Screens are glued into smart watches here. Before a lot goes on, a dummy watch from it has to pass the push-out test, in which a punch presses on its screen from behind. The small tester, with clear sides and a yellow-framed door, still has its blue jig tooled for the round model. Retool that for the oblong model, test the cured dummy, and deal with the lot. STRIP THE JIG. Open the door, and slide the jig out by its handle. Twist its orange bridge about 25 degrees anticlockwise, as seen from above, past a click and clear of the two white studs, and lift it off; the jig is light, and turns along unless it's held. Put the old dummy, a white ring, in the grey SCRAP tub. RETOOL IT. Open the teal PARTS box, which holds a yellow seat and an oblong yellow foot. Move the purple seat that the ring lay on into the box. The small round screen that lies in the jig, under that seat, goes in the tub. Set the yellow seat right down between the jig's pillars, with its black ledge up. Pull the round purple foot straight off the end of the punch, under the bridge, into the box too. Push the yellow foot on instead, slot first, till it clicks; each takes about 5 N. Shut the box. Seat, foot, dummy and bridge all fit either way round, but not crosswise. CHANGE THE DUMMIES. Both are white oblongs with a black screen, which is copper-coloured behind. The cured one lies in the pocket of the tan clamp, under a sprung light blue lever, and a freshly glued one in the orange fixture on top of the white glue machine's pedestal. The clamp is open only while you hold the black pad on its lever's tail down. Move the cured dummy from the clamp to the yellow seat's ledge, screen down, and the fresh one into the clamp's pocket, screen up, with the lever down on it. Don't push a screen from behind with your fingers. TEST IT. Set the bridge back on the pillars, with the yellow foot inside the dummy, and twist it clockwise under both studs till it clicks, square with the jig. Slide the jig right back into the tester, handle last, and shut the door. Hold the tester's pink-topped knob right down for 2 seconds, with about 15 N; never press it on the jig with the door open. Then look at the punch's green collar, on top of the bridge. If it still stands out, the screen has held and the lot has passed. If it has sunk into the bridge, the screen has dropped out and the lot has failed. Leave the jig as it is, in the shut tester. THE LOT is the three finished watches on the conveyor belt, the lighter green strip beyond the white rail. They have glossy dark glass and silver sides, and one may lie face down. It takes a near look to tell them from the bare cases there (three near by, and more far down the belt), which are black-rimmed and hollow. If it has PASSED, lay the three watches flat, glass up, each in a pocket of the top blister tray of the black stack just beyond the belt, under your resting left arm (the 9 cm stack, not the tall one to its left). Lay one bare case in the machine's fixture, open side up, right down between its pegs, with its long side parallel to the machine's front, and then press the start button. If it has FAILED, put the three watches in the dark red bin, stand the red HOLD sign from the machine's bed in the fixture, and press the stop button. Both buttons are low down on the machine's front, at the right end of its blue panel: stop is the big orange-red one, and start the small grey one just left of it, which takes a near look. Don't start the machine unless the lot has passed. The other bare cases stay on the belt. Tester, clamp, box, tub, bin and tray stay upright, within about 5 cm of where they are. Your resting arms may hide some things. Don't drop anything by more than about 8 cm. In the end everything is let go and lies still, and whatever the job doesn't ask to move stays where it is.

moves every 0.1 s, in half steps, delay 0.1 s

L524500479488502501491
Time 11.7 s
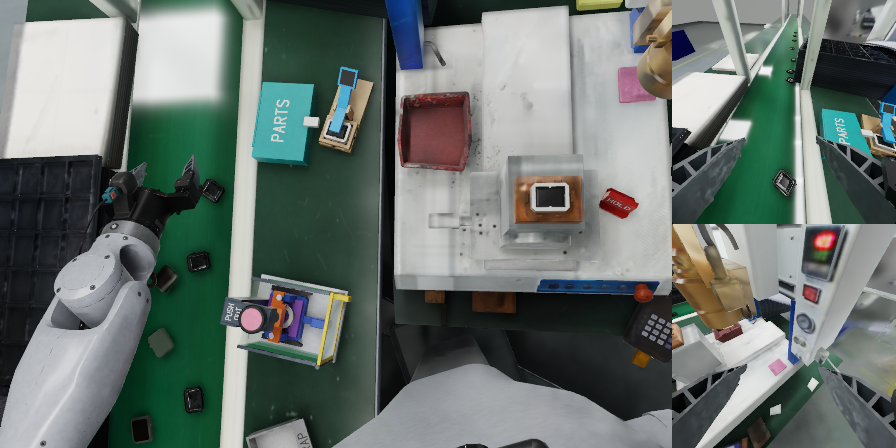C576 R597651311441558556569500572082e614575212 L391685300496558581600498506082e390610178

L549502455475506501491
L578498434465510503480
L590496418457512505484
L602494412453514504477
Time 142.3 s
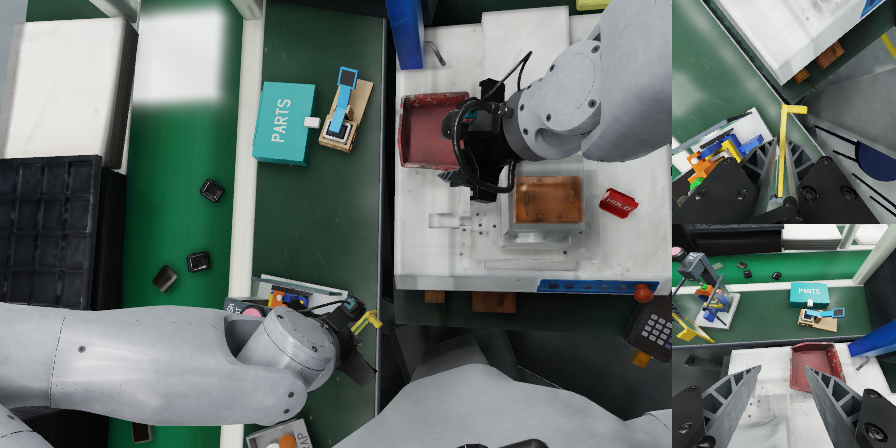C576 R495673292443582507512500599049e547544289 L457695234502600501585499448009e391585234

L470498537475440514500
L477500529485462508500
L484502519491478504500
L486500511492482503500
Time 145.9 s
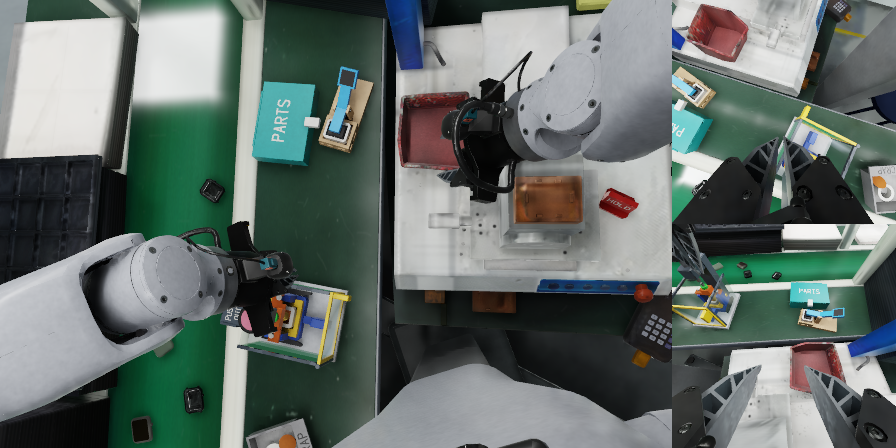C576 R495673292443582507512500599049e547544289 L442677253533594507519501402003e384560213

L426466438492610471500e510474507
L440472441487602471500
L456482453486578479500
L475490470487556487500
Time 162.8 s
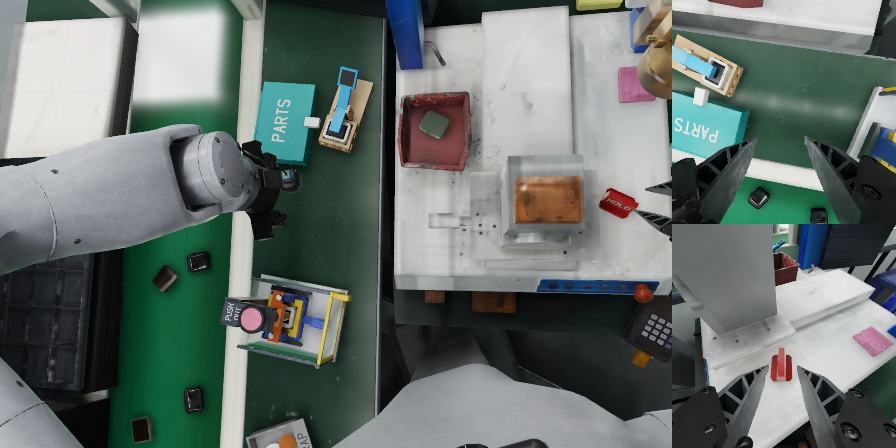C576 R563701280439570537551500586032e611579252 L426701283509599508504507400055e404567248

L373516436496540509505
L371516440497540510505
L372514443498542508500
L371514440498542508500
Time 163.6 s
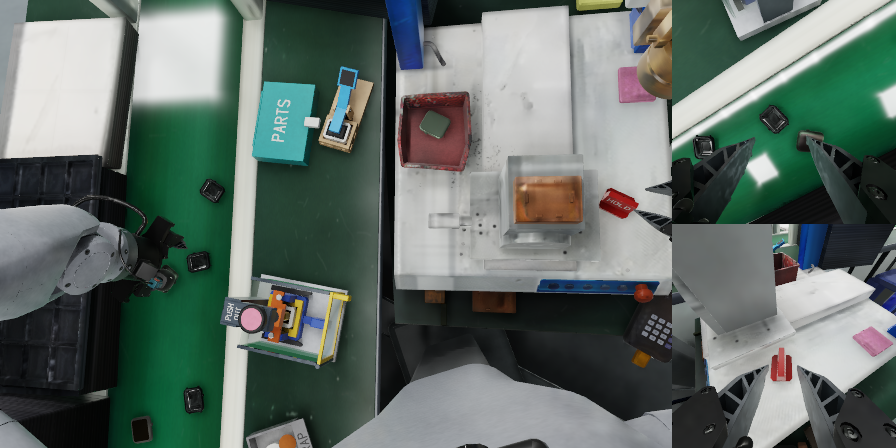C576 R563701280439570537551500586032e611579252 L377707260501600501442501418059e396568241

L454506477498514504500
L483502489
hold
hold
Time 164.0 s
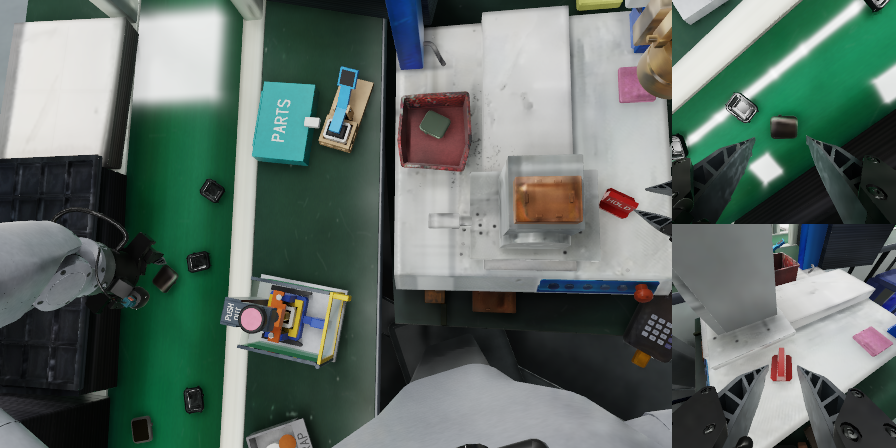C576 R563701280439570537551500586032e611579251 L371707257500600500437499422059e395570240

R495520502500498500500 L498522495
R487542503 L496544489
R483544512 L498550490
R482538513 L499544497
R487522512 L500528500
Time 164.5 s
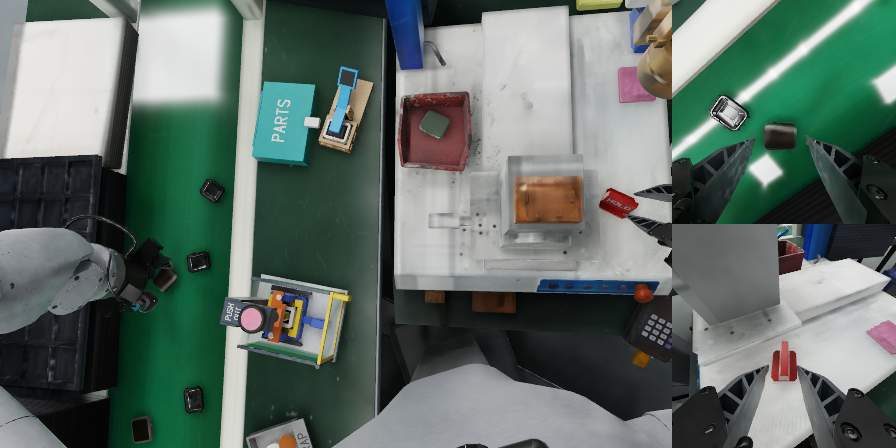C576 R561710280439571535550500587032e613587245 L371716255500600499438499422059e395577240

R491510509 L501514503
R497504505500500500468 L500506504503500499460
R498500504500500500468 L500502504503500499460
R500498504501500498482 L499500502500500500460
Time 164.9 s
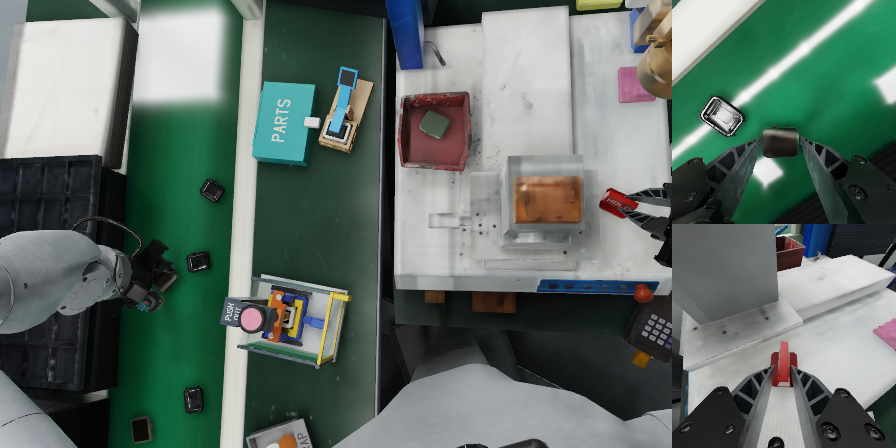C576 R560711281439571535550500587012e613591242 L371718256500600500437500422042e396580241

R500498504501500498489 L497500501500500500460
R499498502500500500489 L497500501500500500460
R499498502500500500489 L500500500500500500460
hold
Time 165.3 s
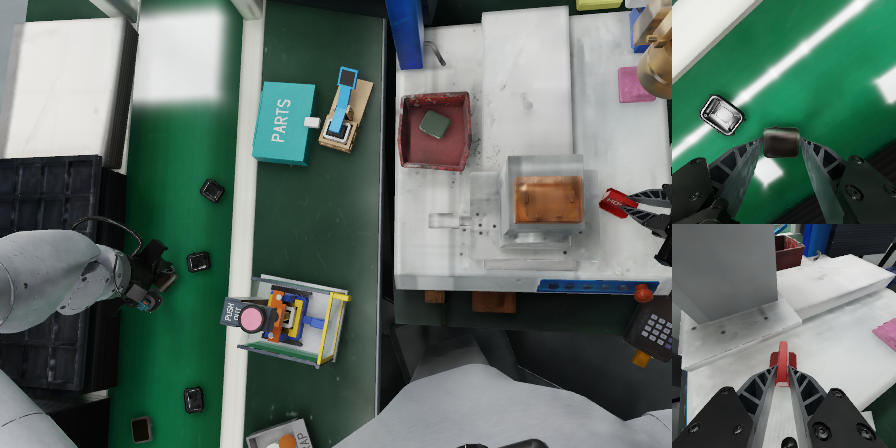C576 R560711281439571535550500587012e612588244 L371718256500600500437500422042e396578241

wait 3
R499480502 L513482504500494500490
R499460502 L524464510500486500490
R505422503 L570464530500464500490
R509394504 L609474546498446499490
R505380498497494496490 L638478556499444493490
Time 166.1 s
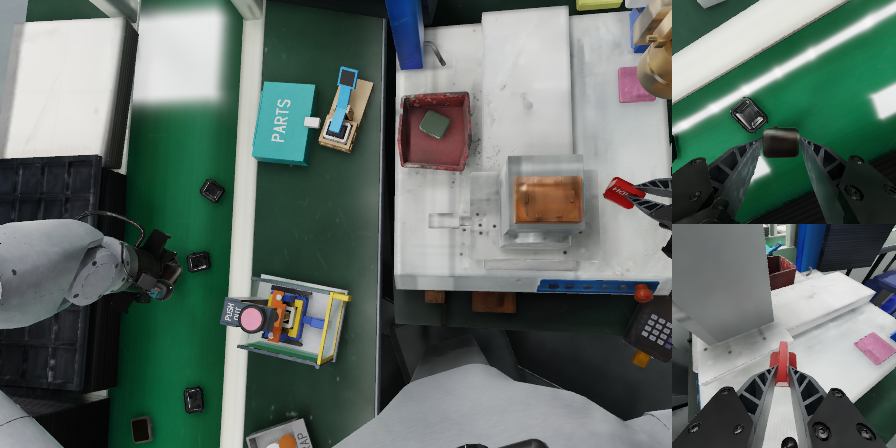C576 R560695284439569538552500585012e608574255 L383712260500600499461499408042e397573242

R499376493497494496490 L633476556500442496490
R486376484499494497490 L631476552500442496490
R477376479 L632476553501442494490
R468376475 L631476552500442496490
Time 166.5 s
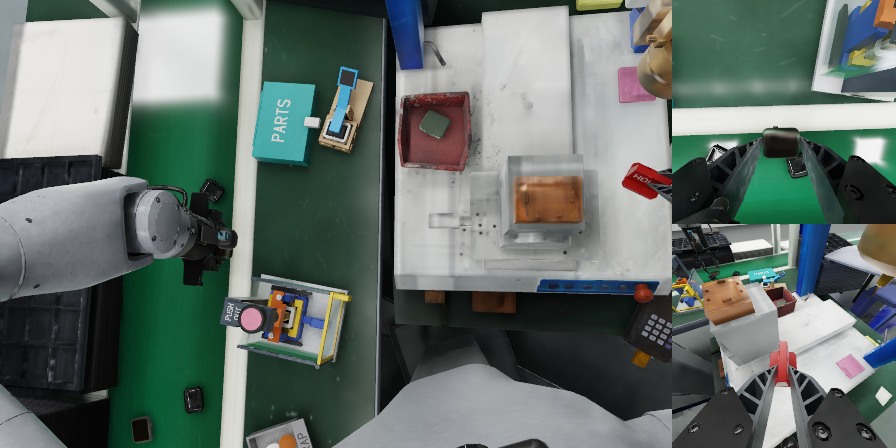C576 R557670280438570536551501586012e593549268 L409707271502600500507500400042e400570245

R463376475500494496490e421372470 L633474551498442495490
R432430479507462486490e450406457 L636476550501442494490
R404480495519434480490 L633478551503442495490
R404498499516434486490 L633478547500444496490
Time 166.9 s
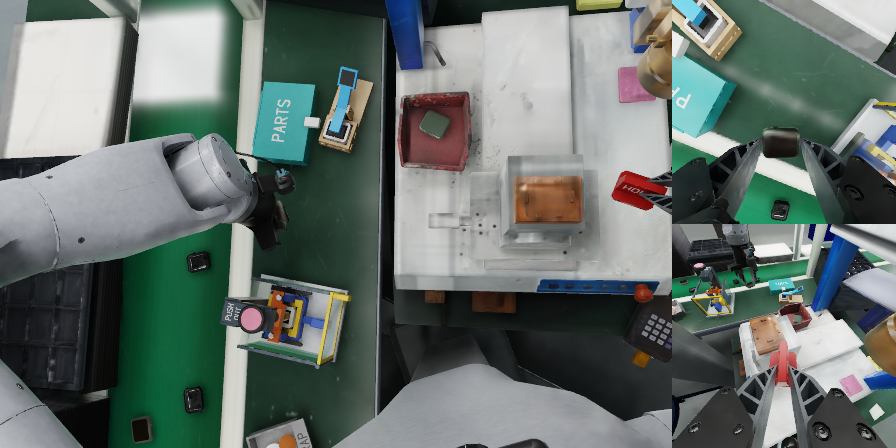C576 R544656275437575523527493596012e581531266 L435702282504600502551499414042e404573249

R421504496510444489490 L635478547500444496490
R458502495505470494490 L633482551501442494490
R487500496503492499490 L634484549501442494490
L632486548502442496490
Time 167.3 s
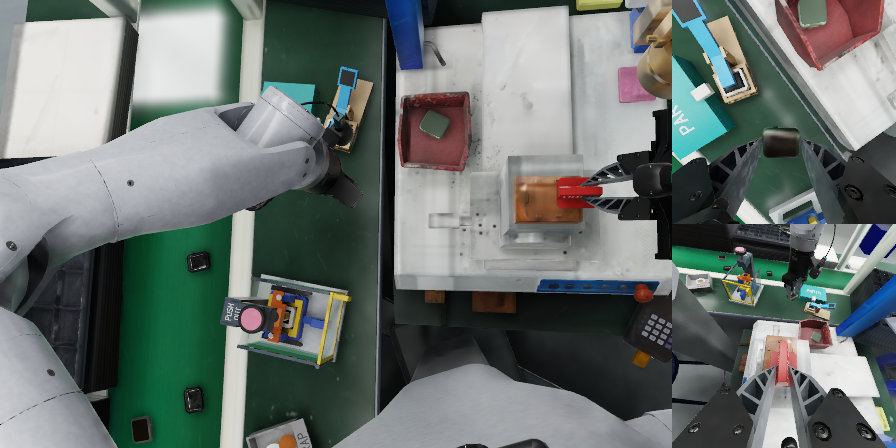C576 R534656275437577512503487599012e578529267 L458698291505600504581498441042e410581254

L636488550504442497490e585532545
L631502550504442497490e596536541
L628514548504444497490
L590546530501462498490
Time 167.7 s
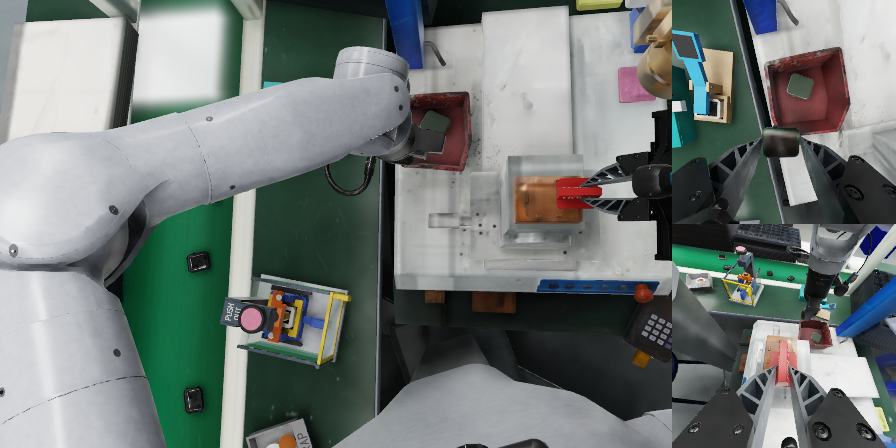C576 R534656275437577512502487599012e578529267 L483697302504600508599498483042e425589261

L555572514501480498490
L521572504500490500490
L509560496
L502532496
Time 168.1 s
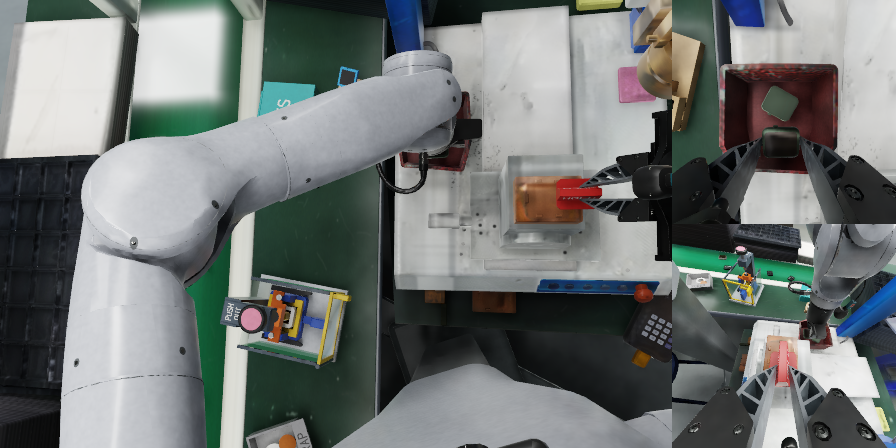C576 R534656275437577512502487599012e578529267 L493711306504599510600497497042e438600262

L502510496
hold
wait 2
R488504501 L503500499498502499514
R479510503500504500490 L503500499498500499506
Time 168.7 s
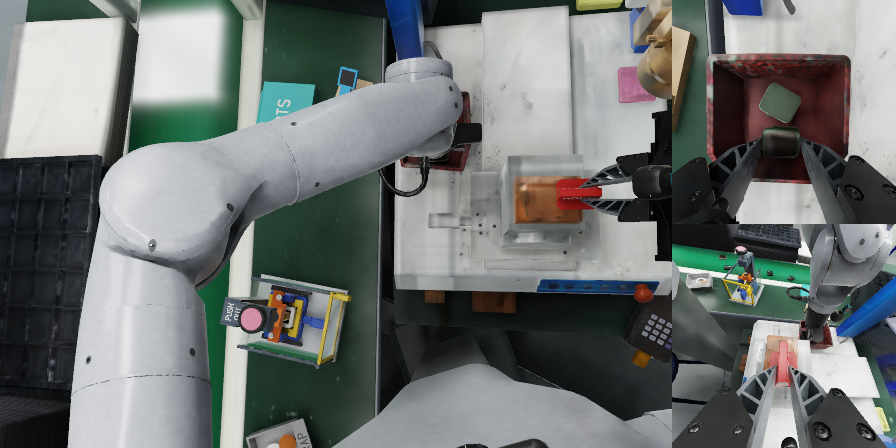C576 R533657275437577512502487599012e578529267 L493712305503600509600497497043e439601262

R470510503 L500478500
R469510500499504502490 L500456500
R482512500 L487432503500504500500
R492514498 L474418503500506500500
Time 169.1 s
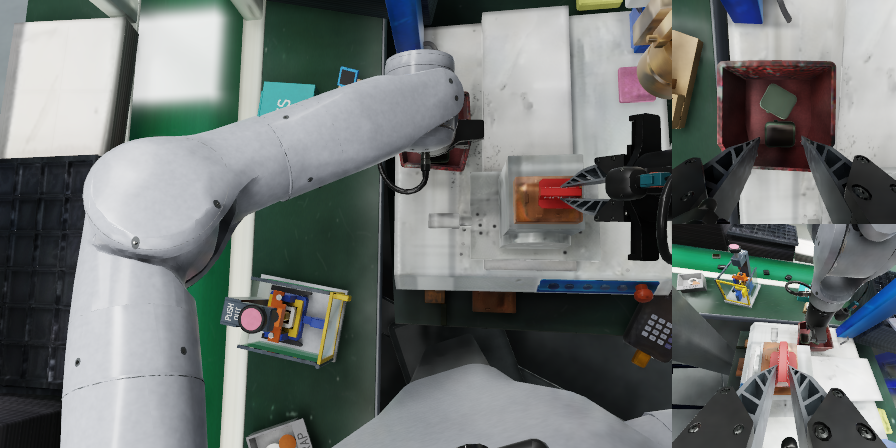C576 R528659275437577513506487599012e579533269 L493704304503600509600497496048e435596262

R497514501 L422436499499516502500
R499512502 L377462495498526504500
R496506498 L352478478497526505500
R493502496 L360480463496526504500
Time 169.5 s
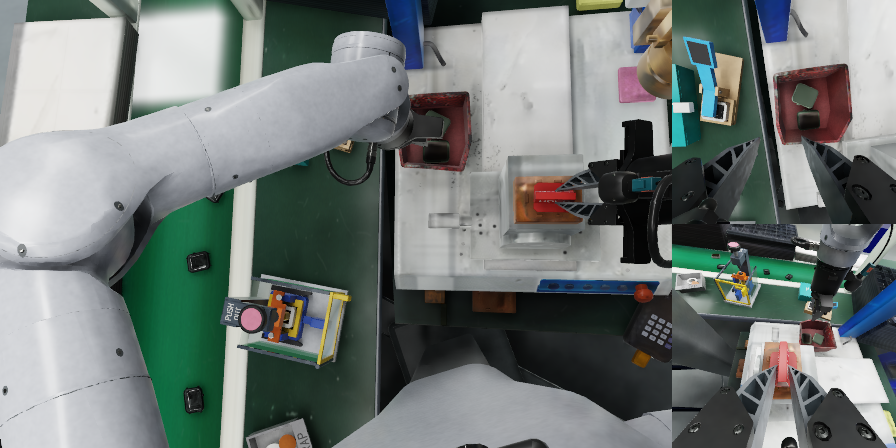C576 R528662275438577513506487599012e581535271 L476695304503600508598498482048e422587260

R494502499492498507490 L364484445496526504505
R499504502485498513490 L369486436496526504505
R507508508485500513490 L375490424493526505505
R507508508485500513490 L376490422496524504500
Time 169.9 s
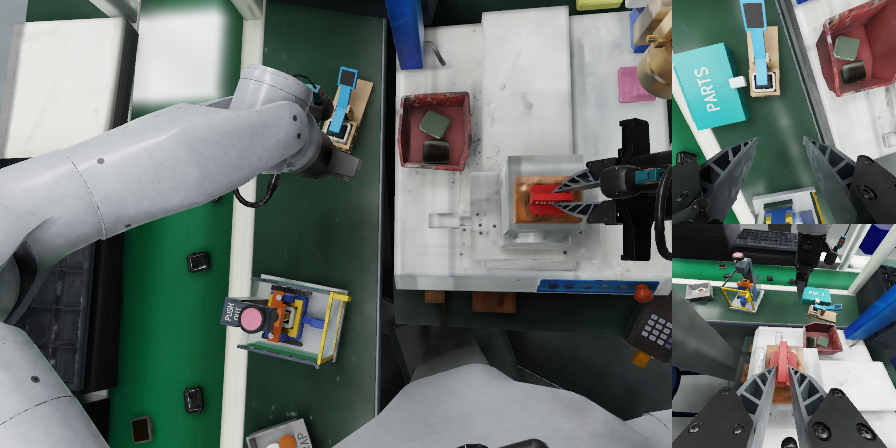C576 R528662275432573507506496600012e582538272 L446692291501600505591501459053e402577247

R504504504492500507490 L381492416496526504500e439450429
R503502504 L382494410494524504500e452446431
L385496409493526505500
L386498407496524504500
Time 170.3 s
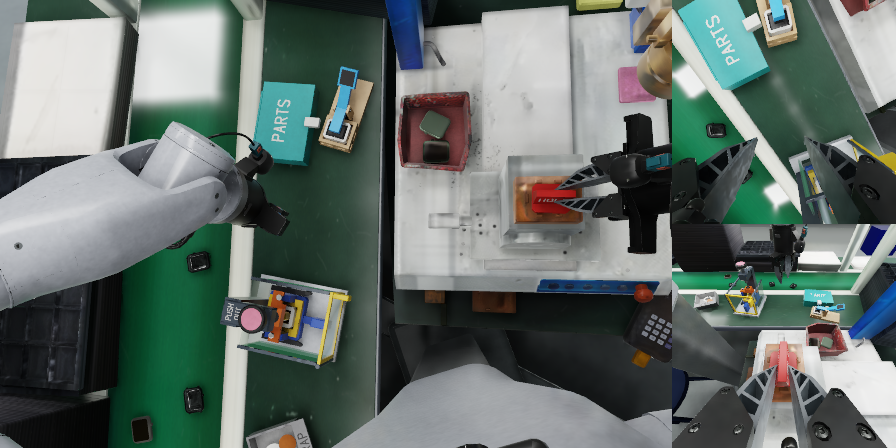C576 R528663275430571504506500600012e584540273 L422691274498600502580503440054e391569232

L392500403496524504505
L394502400494522504505e475464425
L399504398494524504500
L398504395496524504500
